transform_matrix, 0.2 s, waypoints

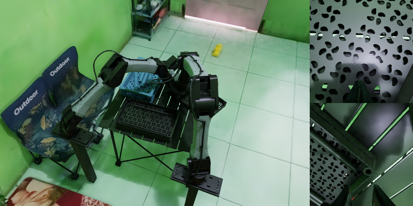R 303 -114 132, -10 17 -98, 68 -71 -19, 22. L 434 -99 23, 7 -61 -79, -99 -12 0, 0. Camera -497 -318 1034, 61 25 -75, 37 -93 0
right matrix: 0.730 0.676 -0.100 0.303 0.682 -0.712 0.166 -0.114 0.041 -0.190 -0.981 0.132; gripper: 0.022
left matrix: 0.094 -0.993 0.069 0.434 -0.788 -0.117 -0.605 -0.099 0.609 0.003 -0.793 0.023; gripper: 0.000

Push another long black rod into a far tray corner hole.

right matrix: 0.464 0.885 -0.043 0.237 0.875 -0.451 0.175 -0.075 0.135 -0.119 -0.984 0.147; gripper: 0.019
left matrix: 0.105 -0.993 0.062 0.432 -0.801 -0.122 -0.586 -0.095 0.589 0.012 -0.808 0.016
